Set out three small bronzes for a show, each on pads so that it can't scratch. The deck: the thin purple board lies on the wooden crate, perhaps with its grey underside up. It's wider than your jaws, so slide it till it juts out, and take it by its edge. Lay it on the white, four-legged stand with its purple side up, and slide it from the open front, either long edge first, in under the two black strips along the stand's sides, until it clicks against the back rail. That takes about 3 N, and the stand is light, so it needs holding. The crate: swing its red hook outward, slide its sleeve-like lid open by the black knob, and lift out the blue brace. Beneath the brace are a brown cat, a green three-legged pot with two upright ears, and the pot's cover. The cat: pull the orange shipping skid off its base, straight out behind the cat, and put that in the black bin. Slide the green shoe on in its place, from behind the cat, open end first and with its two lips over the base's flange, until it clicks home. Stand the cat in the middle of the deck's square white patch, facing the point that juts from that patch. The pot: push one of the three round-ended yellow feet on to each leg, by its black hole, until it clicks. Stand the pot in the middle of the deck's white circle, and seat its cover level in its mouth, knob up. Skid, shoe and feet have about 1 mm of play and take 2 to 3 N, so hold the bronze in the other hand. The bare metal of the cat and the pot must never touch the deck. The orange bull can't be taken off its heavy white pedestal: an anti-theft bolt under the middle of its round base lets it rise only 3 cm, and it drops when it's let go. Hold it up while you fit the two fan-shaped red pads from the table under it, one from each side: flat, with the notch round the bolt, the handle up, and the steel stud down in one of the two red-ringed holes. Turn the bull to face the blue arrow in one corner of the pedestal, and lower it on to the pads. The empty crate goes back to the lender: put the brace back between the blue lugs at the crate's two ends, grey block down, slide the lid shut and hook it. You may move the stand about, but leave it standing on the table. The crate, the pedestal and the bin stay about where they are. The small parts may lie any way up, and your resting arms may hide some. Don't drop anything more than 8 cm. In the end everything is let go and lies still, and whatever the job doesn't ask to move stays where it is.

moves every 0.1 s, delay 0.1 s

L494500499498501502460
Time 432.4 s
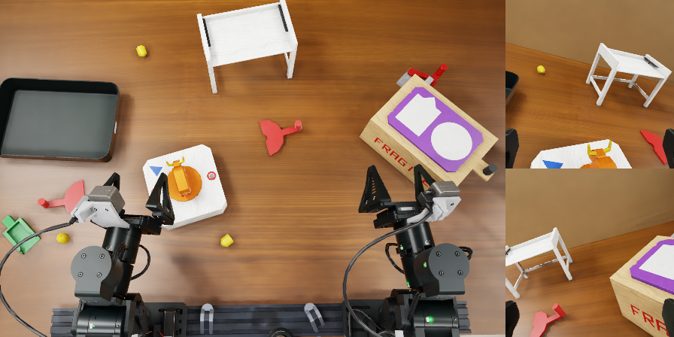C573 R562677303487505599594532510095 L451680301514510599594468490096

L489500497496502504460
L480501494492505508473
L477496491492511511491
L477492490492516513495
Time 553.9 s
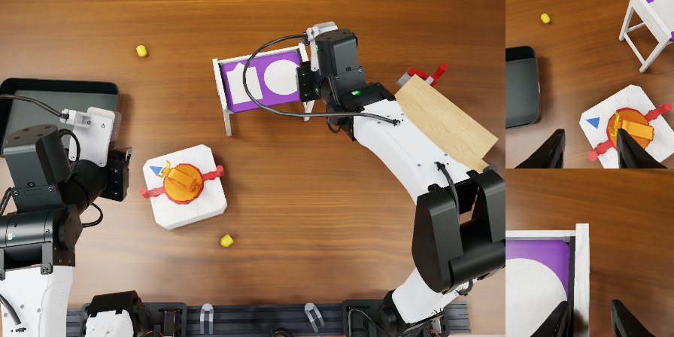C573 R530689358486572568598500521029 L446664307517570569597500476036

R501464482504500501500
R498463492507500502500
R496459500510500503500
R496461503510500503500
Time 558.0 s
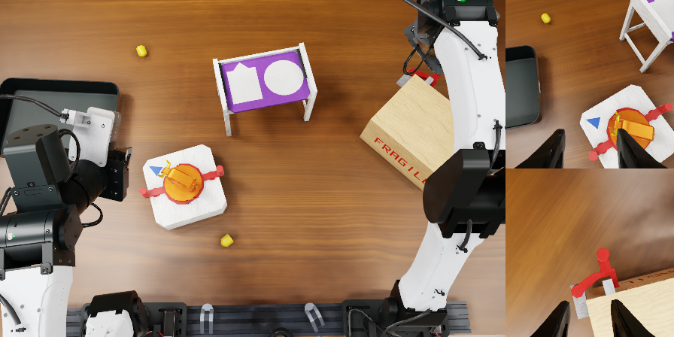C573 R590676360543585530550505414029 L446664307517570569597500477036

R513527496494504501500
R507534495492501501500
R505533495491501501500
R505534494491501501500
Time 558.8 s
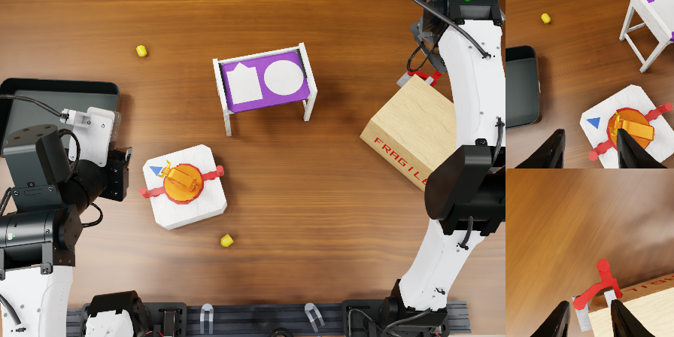C573 R592677362544584530547507412029 L446664307517570569597500477036

R508539493490500501500
R508538492490501501500
R507534492490500502500
R506532492491500502500
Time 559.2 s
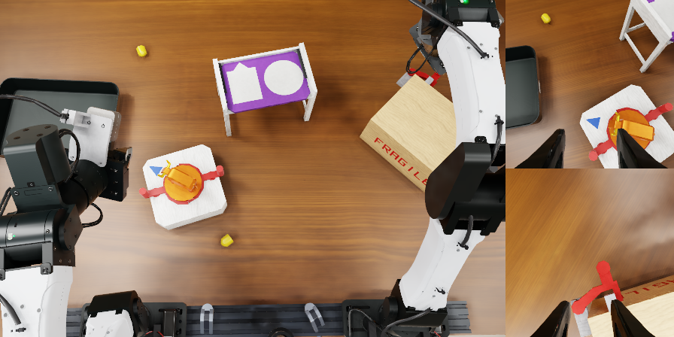C573 R593680362544585530546507412029 L446664307517570569597500477036

R505531492491500501500
R505530492491500501500
R505529492491500501500
R504524494492500501500
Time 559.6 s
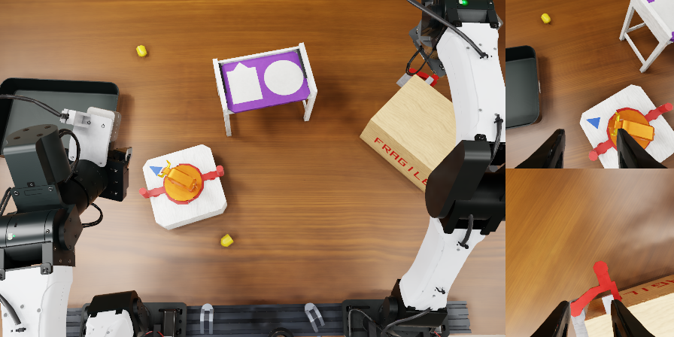C573 R594682361544585528546505411029 L446664307517570569597500477036

R502515496495499501500
R500506497
R499501498
hold
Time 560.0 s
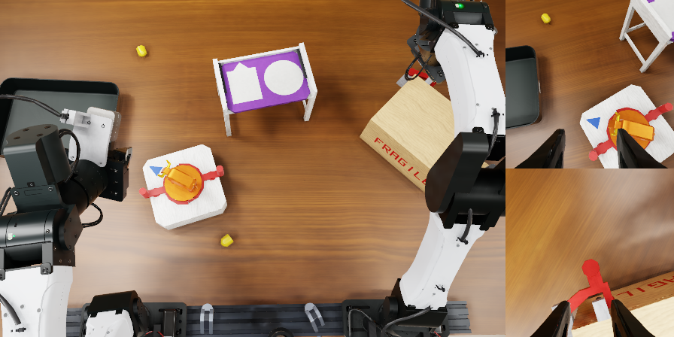C573 R594688360543587523546501411029 L446664307517570569597500477036

hold
hold
R500498500
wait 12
R503506500499500500500
R506513500
R510522503
R512528505
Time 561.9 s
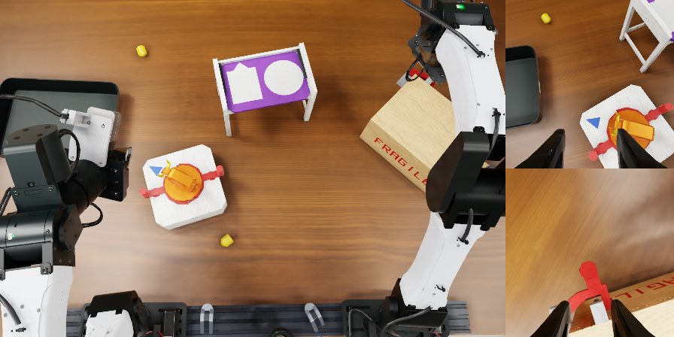C573 R595689360543587523546500411029 L446664307517570569597500477036

R512530506
R510533505496499500500
R507531504496498500500
R505526503496498500500
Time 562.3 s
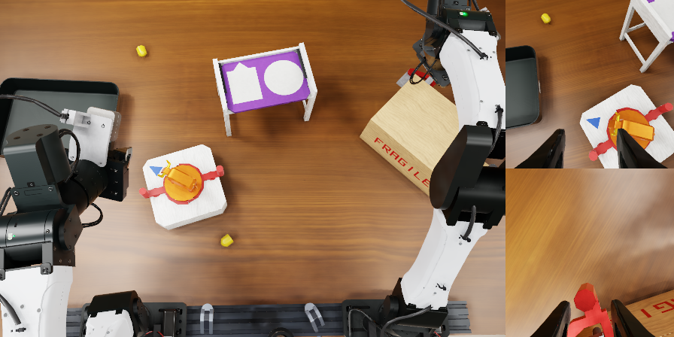C573 R600694362544587524546501411029 L446664307517570569597500477036

R502516503498499500500
R500509504500500500500
R500506509501497500496
R500504512501495500500
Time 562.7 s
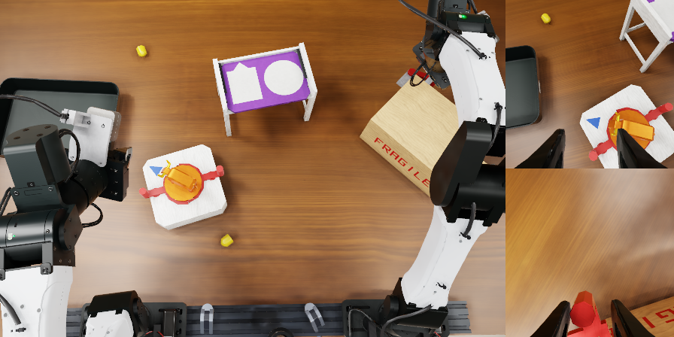C573 R601697362543587523547500411028 L446664307517570569597500477036

R498504517501489500500
R497504522501484500500
R493505525500478499500
R490505528499474499500
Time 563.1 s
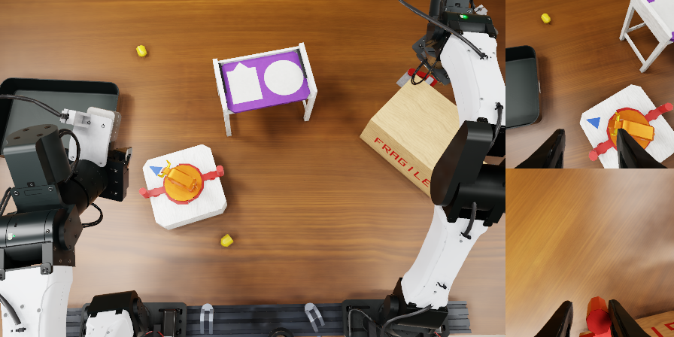C573 R600696366541587529555502416026 L446664307517570569597500477036

R486505528499472499500
R482504528500472500500
R481504525500474501500
R481504523501477501500
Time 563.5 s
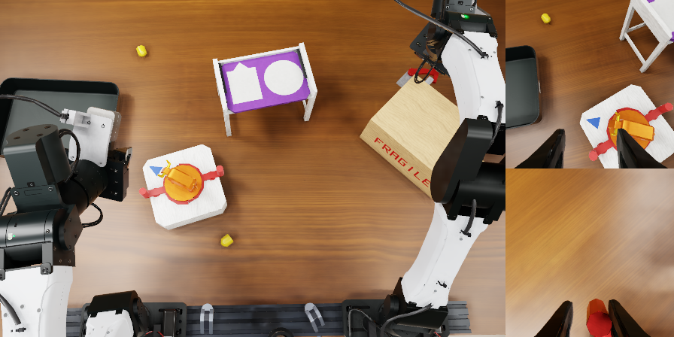C573 R599697372536586536573499432026 L446664307517570569597500477036

R483503519501482502500
R485504515501486502500
R488505511501491502500
R489507508500494502500
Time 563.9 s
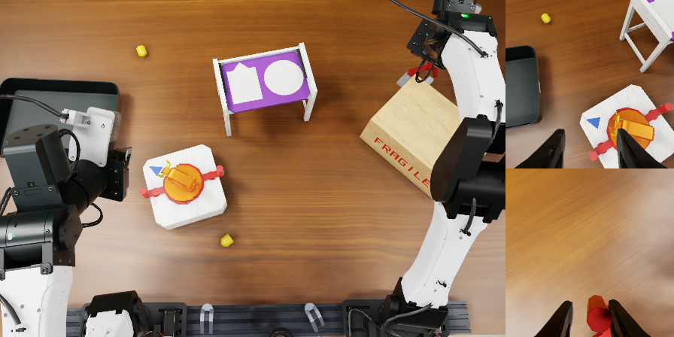C573 R596697374530586541582498443026 L446664307517570569597500477036

R491508507500496502500
R491507507500497502500
R492507507500497502500
R492507507501497502500
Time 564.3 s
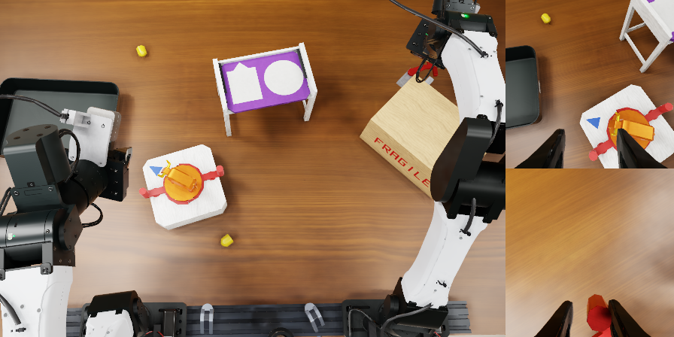C573 R596697375529586541583498445026 L446664307517570569597500477036

R489488503503497502500
R486470499505497502500
R488471495504498501500
R488472494503498501500
R489477494502499500500
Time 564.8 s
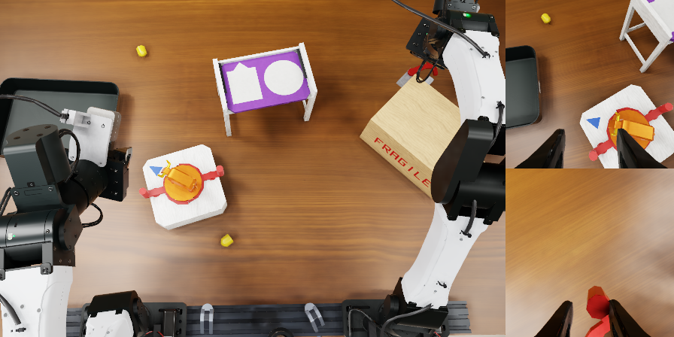C573 R595695373527587541584500446026 L446664307517570569597500477036

R489485494
R491487497
R492486498
R493486498
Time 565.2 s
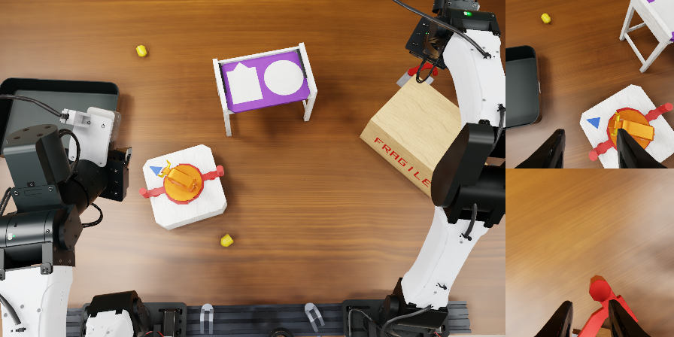C573 R593693372526588541585499447026 L446664307517570569597500477036

R493487498
R493487498
R494487498
R495488499
R498493499
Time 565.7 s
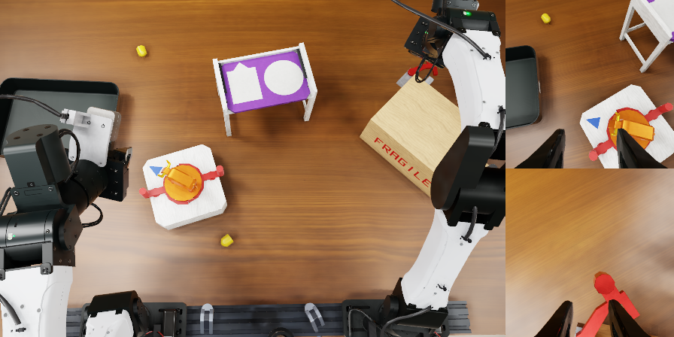C573 R592691372526587542585500447026 L446664307517570569597500477036

hold
R501503499
R501502499
R501502500
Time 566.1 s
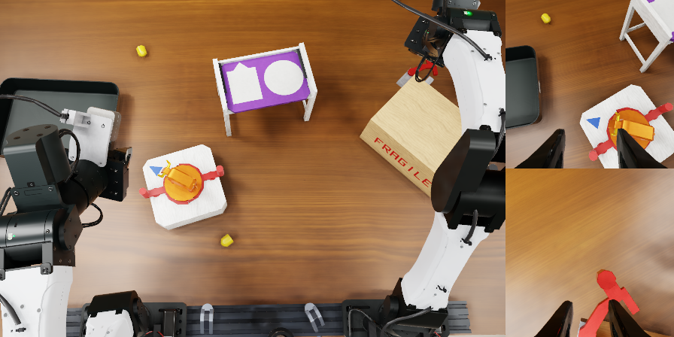C573 R592690372526587543585501447026 L446664307517570569597500477036

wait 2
R507501492498501502504
R514501485497503503500
R515497472497503504500
R516490464498504505500
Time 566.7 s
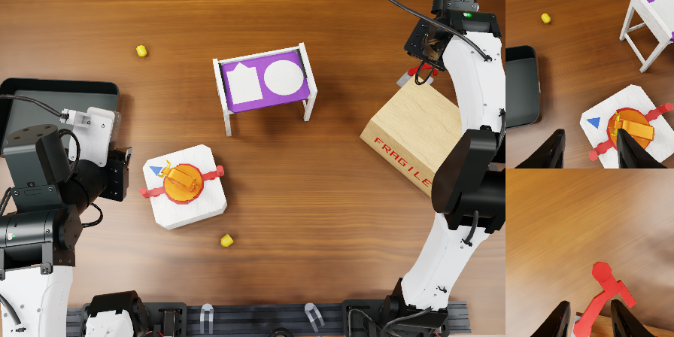C573 R592691369526588540584500446029 L446664307517570569597500477036

R513487470500504505500
R511486470500503504500
R510490466498502505500
R511492459496502505500
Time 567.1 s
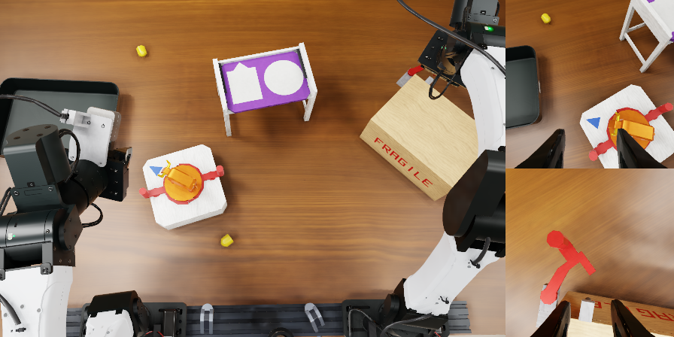C573 R596687358525589537582501443029 L446664307517570569597500477036

R513490459497502505500
R512489459497502505500
R511490459497502505500
R511491460497502505500
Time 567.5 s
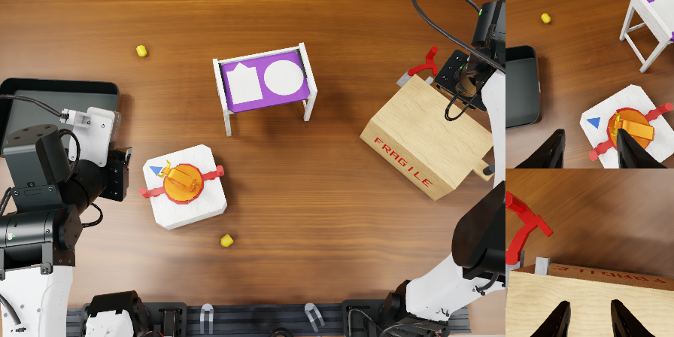C573 R600683343524592532579501439029 L446664307517570569597500477036

R511491460497502505500
R510491460497502505500
R510491460497501505500
R510492460497501505500
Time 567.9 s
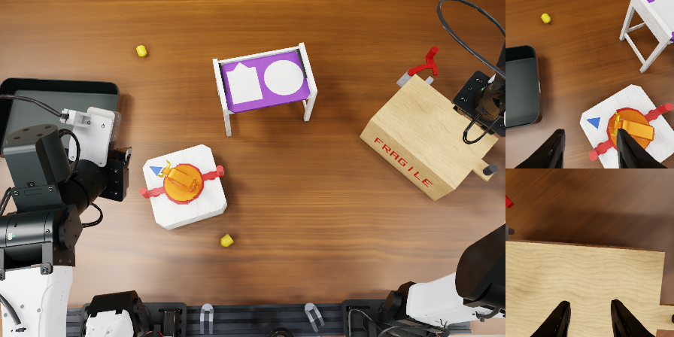C573 R603679329522594528576501435029 L446664307517570569597500477036

R510492460497501505500
R506496475498500504500
R506496475498500503500
R508498469497500504500
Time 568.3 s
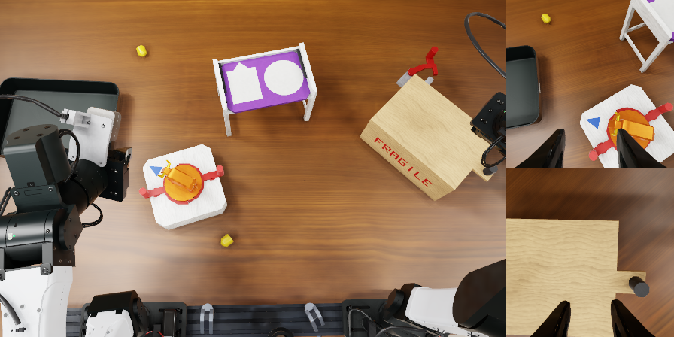C573 R607676317521595524573502432029 L446664307517570569597500477036

R510497464496501503500
R511497469498501503500
R509501475497500503500
R506504483497499503500
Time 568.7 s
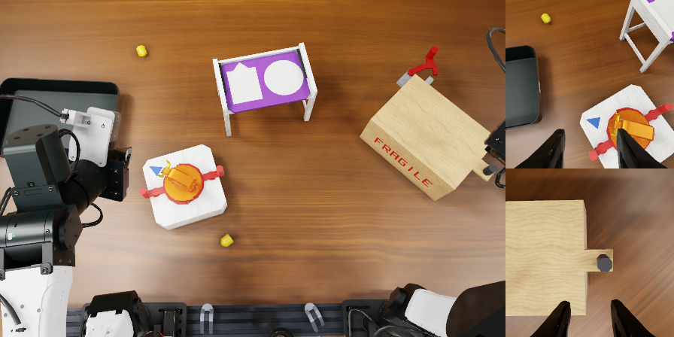C573 R610674306521596521570500429029 L446664307517570569597500477036

R503510494498498503500
R502514501499497503500
R502514503499498503500
R504513504500498503500
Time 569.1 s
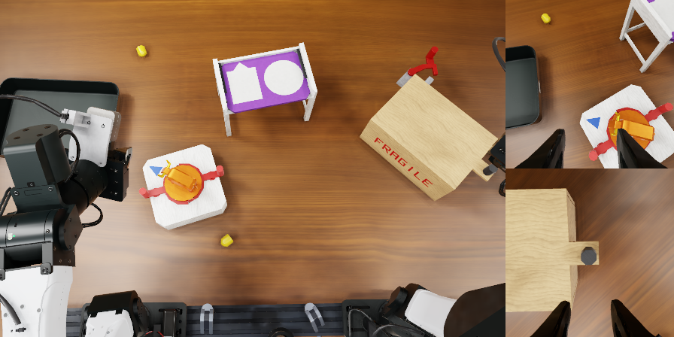C573 R611676303520596518570499429029 L446664307517570569597500477036

R504514504500498503500
R503514504500498503500
R503514503500499503500
R504514503499499503500
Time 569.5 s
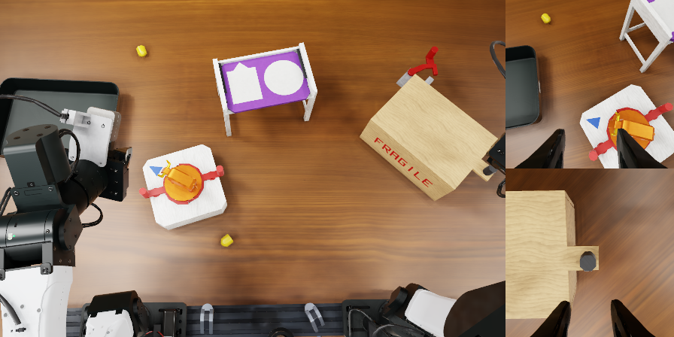C573 R612678304520596519571499429029 L446664307517570569597500477036

R504514502499499503500
R504512503499499503500
R503511502499499503500
R502509503499499503500
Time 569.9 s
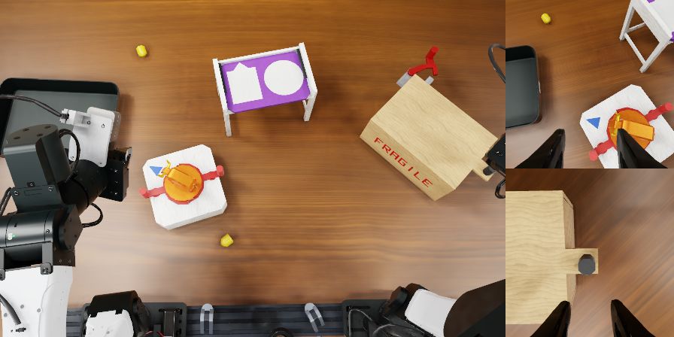C573 R612680304521596519570499429029 L446664307517570569597500477036

R502509502499499503500
R502508503499499503500
R502508503499498503500
R502507502499499503500
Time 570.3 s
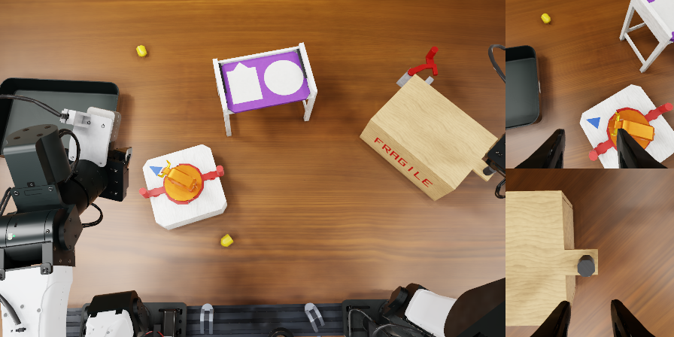C573 R612681304520596518570499429029 L446664307517570569597500477036

R501504502
hold
hold
hold
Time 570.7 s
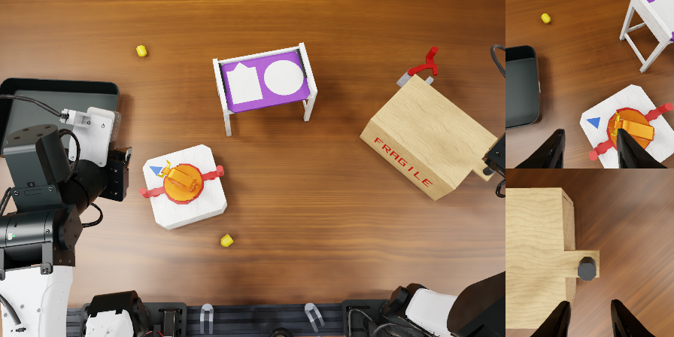C573 R613682304517597518571500430029 L446664307517570569597500477036

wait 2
R501504501
R502510502499500500500
R501518502
R501525501497500501500
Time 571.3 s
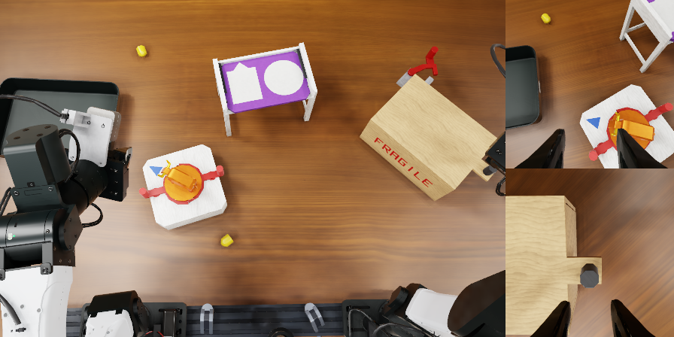C573 R613684306518596519571501430029 L446664307517570569597500477036

R500527500
R500526500
R499523500
R499520500
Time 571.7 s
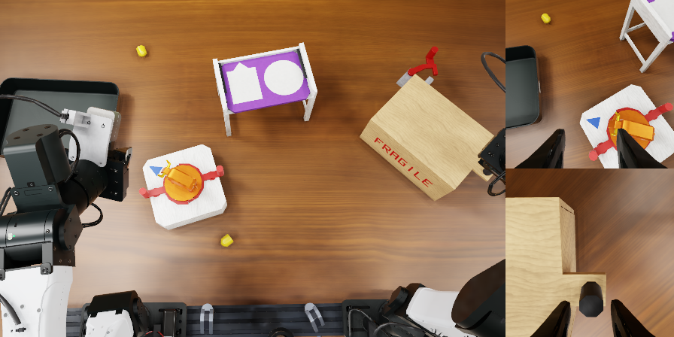C573 R614691307518597519571500430029 L446664307517570569597500477036

R499516499
R498512498
R498505498499500501500
R498501497500500500500
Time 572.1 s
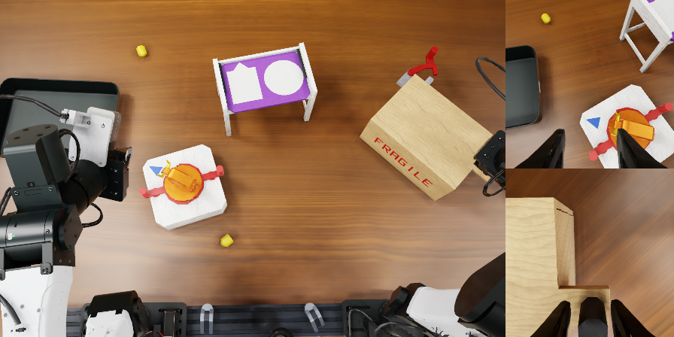C573 R615695308518597518571500430029 L446664307517570569597500477036

R501500494500500500496
R505500490
R514499482
R520498477
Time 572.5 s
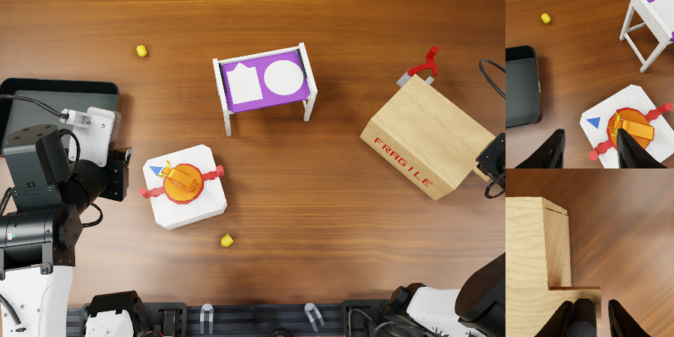C573 R616696306517597518571501429026 L446664307517570569597500477036

R526498470
R528497467500498497500
R520497475500497497500
R522494477500496497500
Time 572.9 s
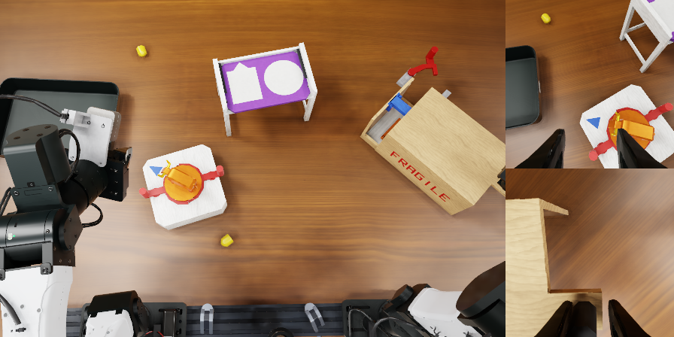C573 R625696298516597518569503428026 L446664307517570569597500477036

R526491478500496497500
R525490480500497496500
R526491479500497496500
R528492477500497497500
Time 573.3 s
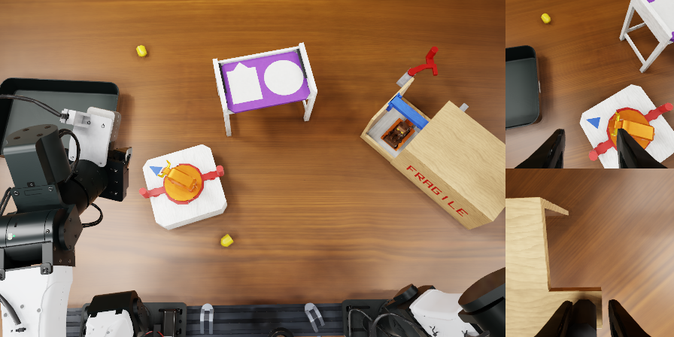C573 R632696291516597519570502428026 L446664307517570569597500477036

R525492481499498497500
R526493479499497497500
R528493477499497498500
R525493479499498498500
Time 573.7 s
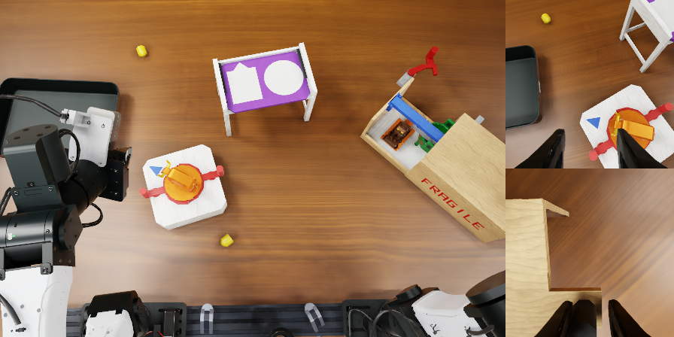C573 R640696283517597520570502429026 L446664307517570569597500477036

R526493478499498498500
R527494476499497498500
R528494475499498498500
R526494478499497498500
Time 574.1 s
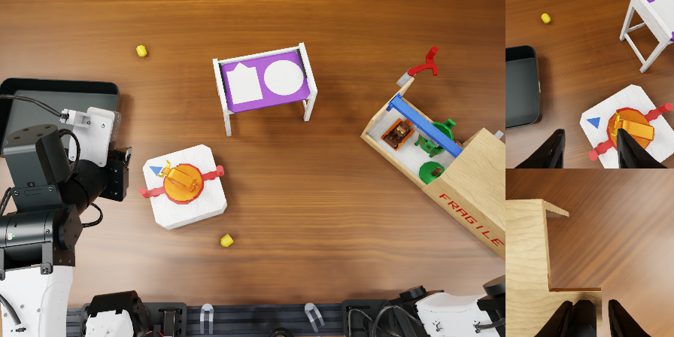C573 R648696275517597519570502428026 L446664307517570569597500477036

R518494484499497498500
R514494489499497498500
R510494493
R508494494
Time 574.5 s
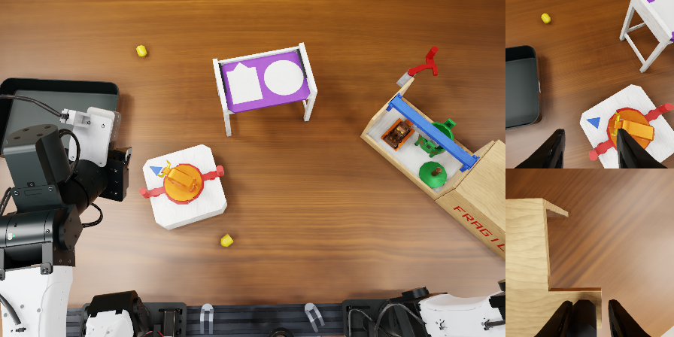C573 R654696270518597519571501429026 L446664307517570569597500477036

R502497495
R498500496499500500500
R498500496
R498500495
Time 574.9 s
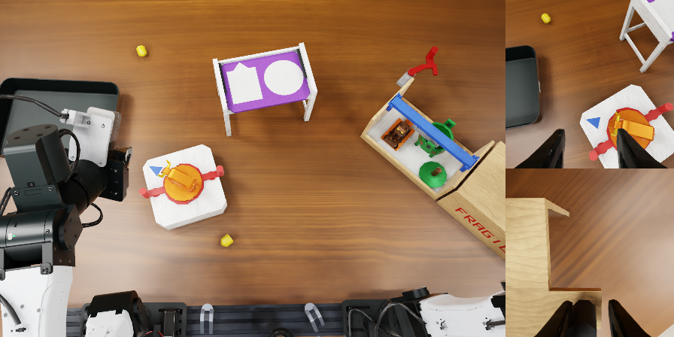C573 R654696269517597520572501430026 L446664307517570569597500477036

R498500495
R498500495
R498485495499501498500
R499470495500501496500
R494466494499501498500
R494464496499500498500
R497472497500500497500
R500481499500500496500
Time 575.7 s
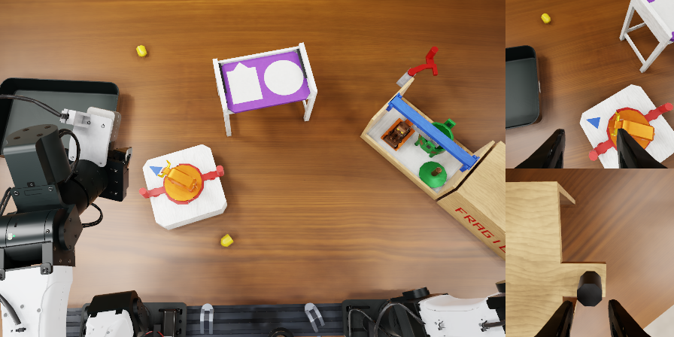C573 R651691267514597519571503430026 L446664307517570569597500477036

R502485499500500496500
R501486500500500496500
R501486500500500496500
R501486499500500496500
R501488500500500497500
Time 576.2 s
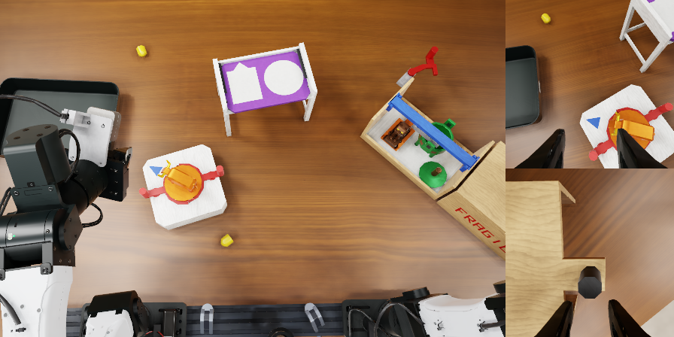C573 R651689267515597519571502430026 L446664307517570569597500477036

R502492500
R501497500
hold
hold
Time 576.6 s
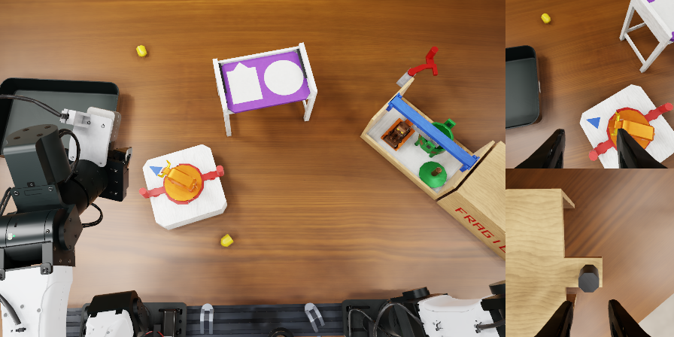C573 R651686267517597519571501430026 L446664307517570569597500477036

hold
R495496509500496500526
R490491518500491499526
R484485524500486499513
R478480529500481498500
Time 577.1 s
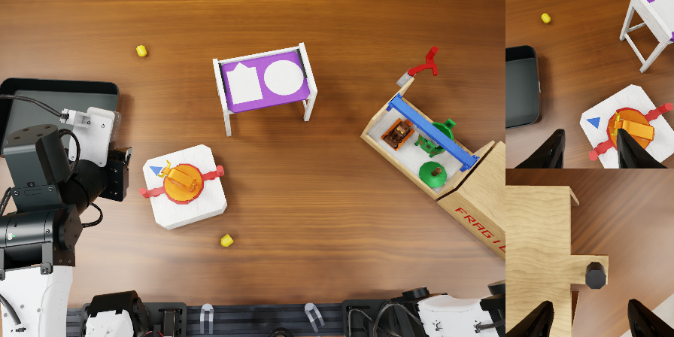C573 R649685269516597519574501433051 L446664307517570569597500477036

R475480530500479498500
R473482532501477498500
R480489525501482498500
R478492526501481499500
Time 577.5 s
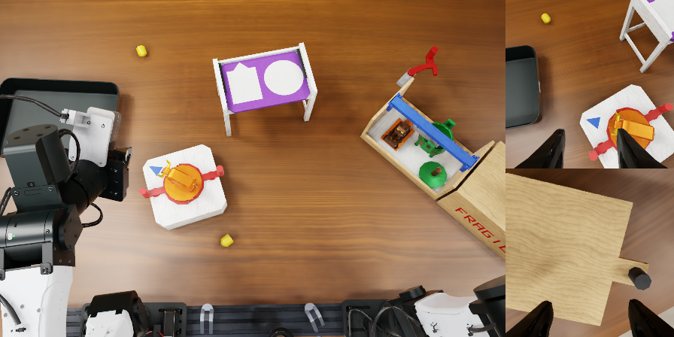C573 R641679277513597521586499450051 L446664307517570569597500477036

R474493529501478500500
R478494525501482500500
R477493527502481499500
R473493530502479500500
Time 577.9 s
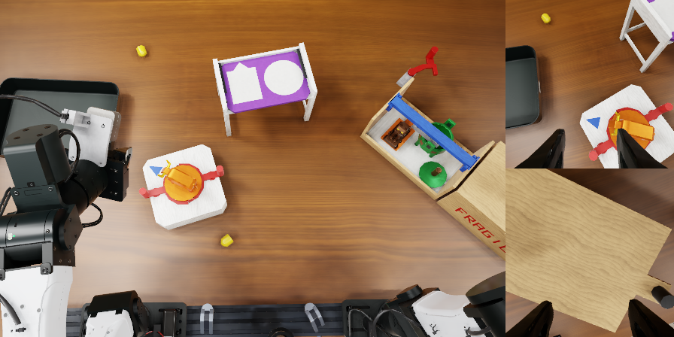C573 R635677284510597522594498467051 L446664307517570569597500477036

R477495525502483500500
R477502526501482502500
R475509529499480504500
R478509526499482505500
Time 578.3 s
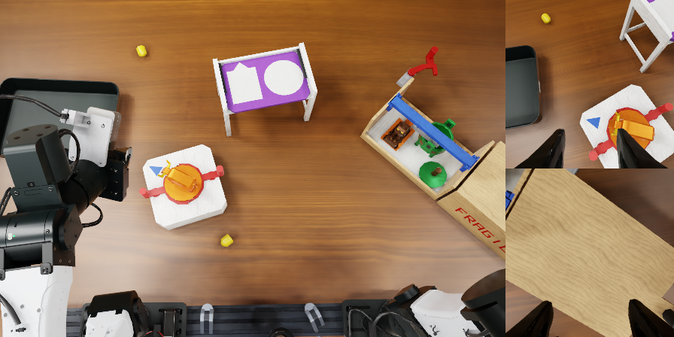C573 R628675292507597523599496485051 L446664307517570569597500477036

R476509528499481505500
R472507530499479504500
R476506526500483504500
R475506527500482503500
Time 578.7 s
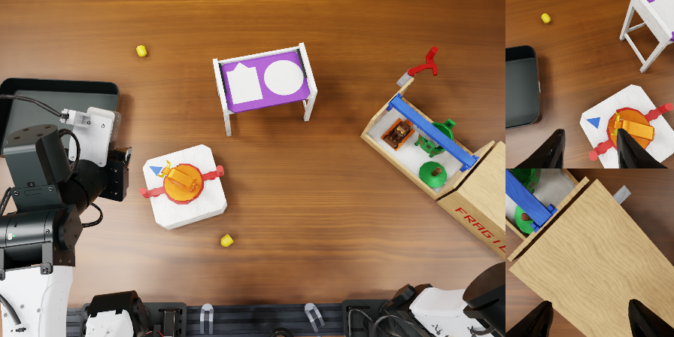C573 R621675300502597523600497506051 L446664307517570569597500477036

R472507529500479503500
R475508525499483504500
R474508525499482504500
R471508528499479504500
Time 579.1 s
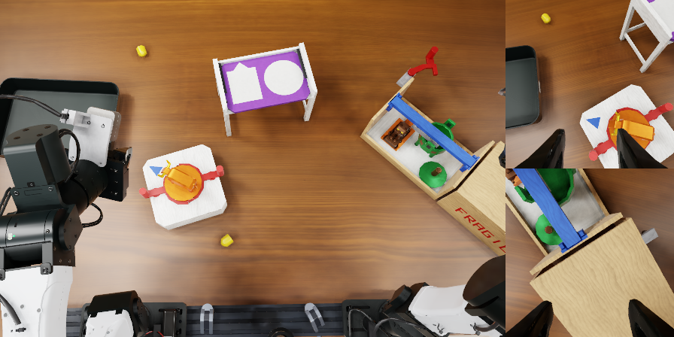C573 R614675307498597523597496524051 L446664307517570569597500477036

R475507524499483504500
R473508526499481504500
R471508528499479503500
R474509524499483503500
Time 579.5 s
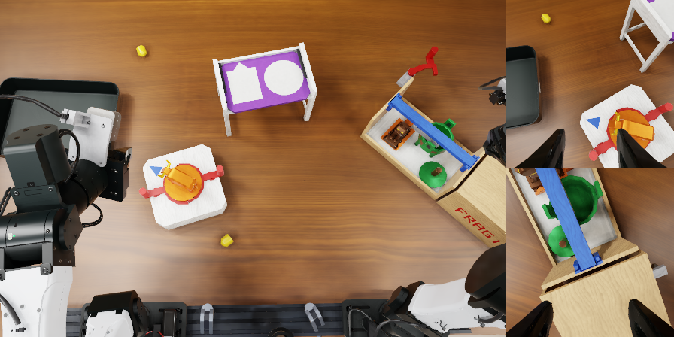C573 R607675314495598522591496542051 L446664307517570569597500477036

R472510524498481504500
R470509527498480504500
R474509524498483504500
R475512521498484504500
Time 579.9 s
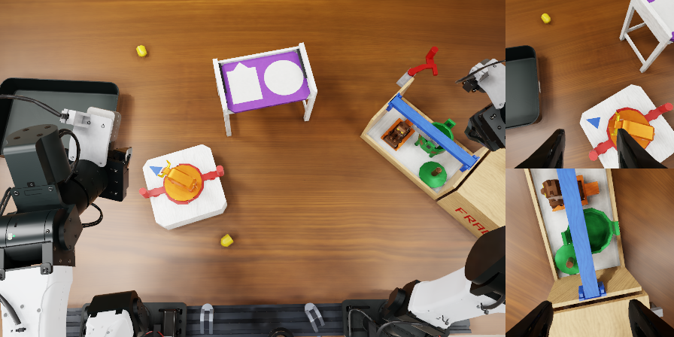C573 R600675321491598520581496559051 L446664307517570569597500477036

R477512519498485503500
R479512517498488504500
R483517510497491504500
R487521506497494504500
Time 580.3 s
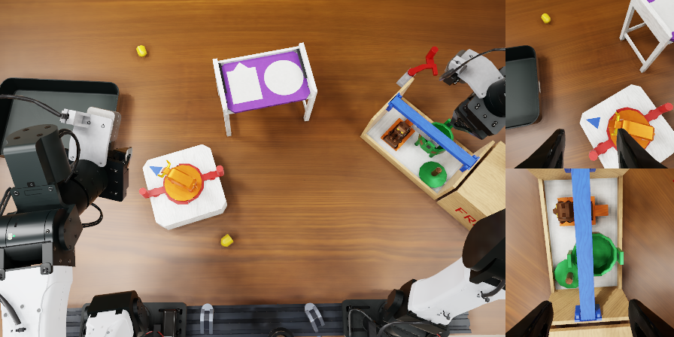C573 R595675326489598518572495569051 L446664307517570569597500477036

R488520503497496504500
R489525502496498505500
R490527502495499505500
R490525501496499505500
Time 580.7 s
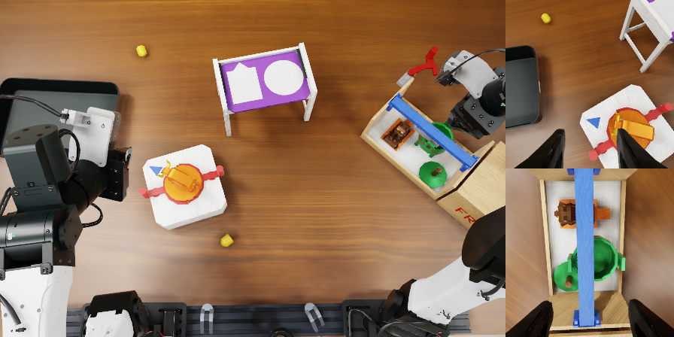C573 R594677327489598518571495571051 L446664307517570569597500477036

R490525502496499505500
R490525502496499505500
R490523502496499505500
R489524503496499505500
